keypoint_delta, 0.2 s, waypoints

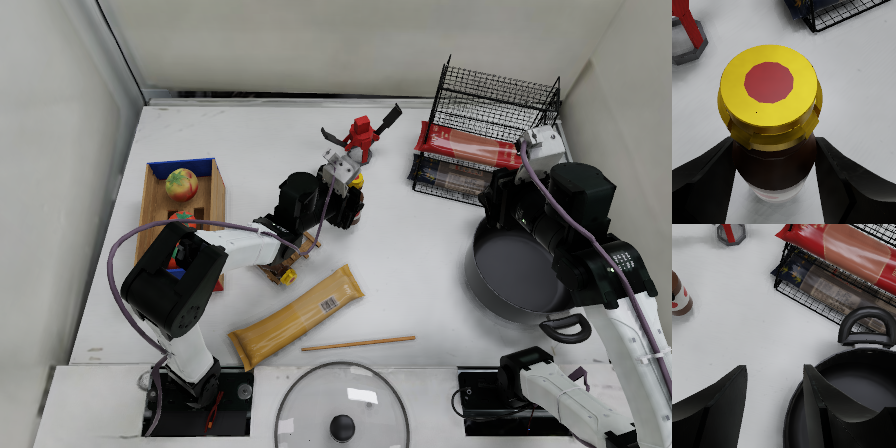R 271 646 425, -25 42 87, 96 0 28, 36. L 38 840 539, 67 31 67, 71 -2 -70, 50. Camera 951, 1 87 49, 100 -1 0

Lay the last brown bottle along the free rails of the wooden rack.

R499499500498502499507503501 L501477501475486532535483473
